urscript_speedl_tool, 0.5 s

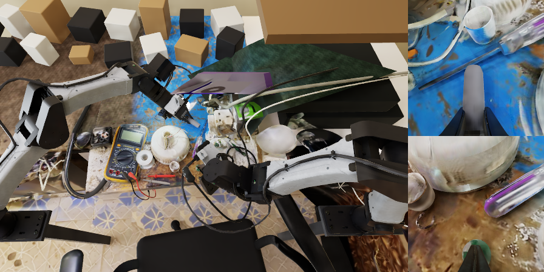R -9 662 238, -57 66 48, 71 11 70, 0. L -51 651 411, 71 64 -30, -58 28 -76, 15. Camera 678, 0 88 47, 100 0 0

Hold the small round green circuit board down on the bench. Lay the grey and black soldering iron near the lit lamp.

speedl(in_tool([0.000, 0.000, 0.000, 0.00, 0.00, 0.00]), a=5) # right
rq_move(255) # right
speedl(in_tool([-0.001, 0.000, 0.000, 0.00, 0.00, 0.01]), a=5) # left
rq_move(255) # left
